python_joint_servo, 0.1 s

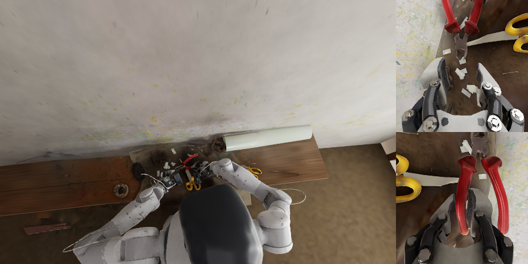R joints -69 -58 34 -90 -115 -35 -3, 383 41 115, 25 78 -57, 75 21 62, 17. L joints 94 -31 -43 -117 92 -1 -17, 343 168 161, 63 -48 -61, -77 -31 -55, 44. Camera 66 23 1395, 40 -3 -91, -11 -99 -2
right.servo_j([-1.211, -1.009, 0.589, -1.571, -2.015, -0.605, -0.055])
right.gripper.move(0.017)
left.servo_j([1.647, -0.542, -0.746, -2.037, 1.608, -0.022, -0.305])
left.gripper.move(0.044)

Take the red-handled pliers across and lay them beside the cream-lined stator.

right.gripper.move(0.000)
left.servo_j([1.631, -0.560, -0.732, -2.024, 1.641, -0.034, -0.297])
